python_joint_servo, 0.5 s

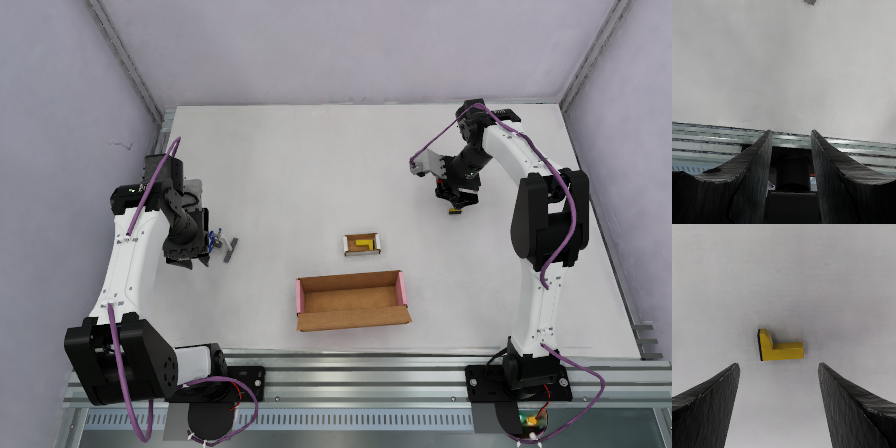R joints 8 122 101 -65 -19 -82, 416 -224 61, 2 32 -95, 100 0 2, 59. L joints 6 74 66 -70 -1 0, 214 332 147, 21 3 -98, 12 -99 -1, 29. Camera -167 21 946, 50 4 -87, 0 -100 -4
right.servo_j([0.145, 2.130, 1.770, -1.137, -0.331, -1.426])
right.gripper.move(0.059)
left.servo_j([0.107, 1.283, 1.153, -1.220, -0.019, -0.006])
left.gripper.move(0.029)

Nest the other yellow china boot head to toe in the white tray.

right.servo_j([0.086, 2.155, 1.801, -1.181, -0.376, -1.517])
right.gripper.move(0.060)
left.gripper.move(0.030)
